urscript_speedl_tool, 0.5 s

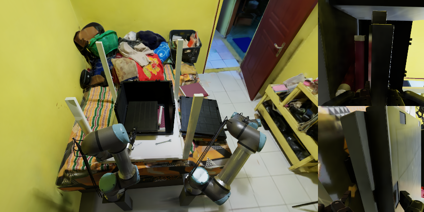R 636 1310 863, -80 55 24, -48 -83 28, 84. L -213 1220 776, 26 6 96, -2 -100 7, 25. Camera 1328, 0 76 65, 100 0 0

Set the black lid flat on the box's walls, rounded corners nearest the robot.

speedl(in_tool([0.000, 0.000, 0.000, 0.00, 0.00, 0.00]), a=5) # right
rq_move(10) # right
speedl(in_tool([0.000, 0.000, 0.001, 0.00, 0.00, 0.00]), a=5) # left
rq_move(255) # left
